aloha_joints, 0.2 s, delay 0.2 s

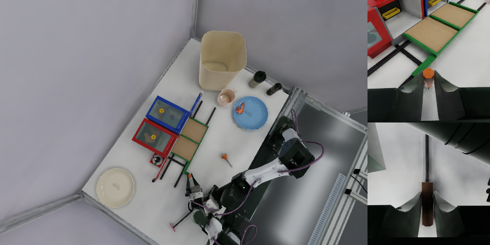R joints 73 125 76 14 1 2, 171 223 21, 28 77 -58, 94 -34 0, 18. L joints -6 102 11 81 38 6, 319 172 63, 71 -68 -14, -69 -72 0, 16. Camera 405 95 986, 10 -15 -98, -84 -54 0
[-0.103, 1.779, 0.189, 1.411, 0.659, 0.104, 0.19, 1.267, 2.185, 1.325, 0.236, 0.026, 0.033, 0.20]

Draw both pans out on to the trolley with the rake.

[-0.103, 1.774, 0.191, 1.383, 0.655, 0.109, 0.11, 1.260, 2.043, 1.191, 0.206, 0.014, 0.021, 0.00]
